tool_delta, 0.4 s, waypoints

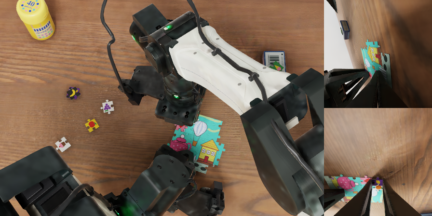R -5 835 351, 2 100 -2, 30 1 95, 18. L 0 838 271, 41 59 69, -32 81 -50, 0. Camera 850, -5 92 40, 100 5 0

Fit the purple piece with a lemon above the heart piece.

R500500499500501500512 L497530499489501503500
